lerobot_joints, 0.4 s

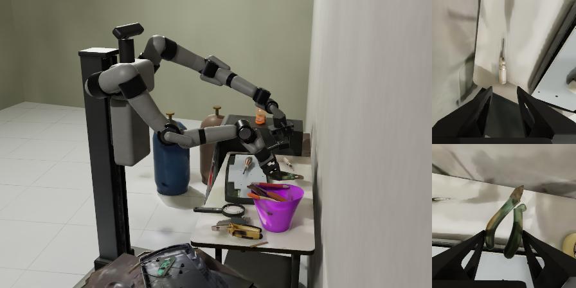R joints -17 -18 -22 -72 7 60 11, 588 76 63, 55 22 -80, 37 -93 -1, 69. L joints -54 40 -55 -71 -3 46 -53, 559 320 102, 19 10 -98, -85 -48 -21, 46. Camera 939 -1664 833, -31 89 -34, 94 33 0
{"right_j1.pos": -17.4, "right_j2.pos": -17.9, "right_j3.pos": -22.1, "right_j4.pos": -72.4, "right_j5.pos": 6.8, "right_j6.pos": 59.7, "right_j7.pos": 10.7, "right_grip.pos": 77, "left_j1.pos": -53.8, "left_j2.pos": 39.7, "left_j3.pos": -54.9, "left_j4.pos": -71.2, "left_j5.pos": -3.3, "left_j6.pos": 45.6, "left_j7.pos": -53.5, "left_grip.pos": 51}

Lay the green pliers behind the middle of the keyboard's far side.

{"right_j1.pos": -19.1, "right_j2.pos": -24.7, "right_j3.pos": -14.9, "right_j4.pos": -57.3, "right_j5.pos": -5.5, "right_j6.pos": 48.6, "right_j7.pos": 4.3, "right_grip.pos": 31, "left_j1.pos": -53.8, "left_j2.pos": 39.7, "left_j3.pos": -54.9, "left_j4.pos": -71.2, "left_j5.pos": -3.3, "left_j6.pos": 45.6, "left_j7.pos": -53.5, "left_grip.pos": 51}
